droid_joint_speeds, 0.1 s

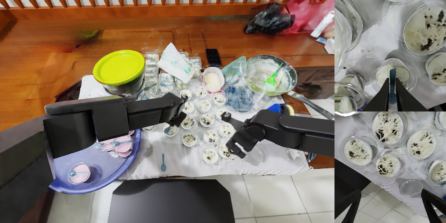R joints -42 53 90 -106 -57 -17 62, 399 -246 127, 0 0 -100, 71 -71 0, 94. L joints 44 -9 -86 68 59 28 -67, 509 3 64, 1 -1 -100, -58 -82 0, 10. Torso joints 148. Base. Camera 217 25 675, 50 0 -87, 1 -100 0

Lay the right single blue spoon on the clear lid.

[0.00, 0.00, 0.00, 0.00, 0.00, 0.00, 0.00, 0.05, -0.03, 0.04, -0.01, -0.08, 0.00, -0.02, 0.02, 0.96, 0.000, 0.000, 0.000, 0.00]
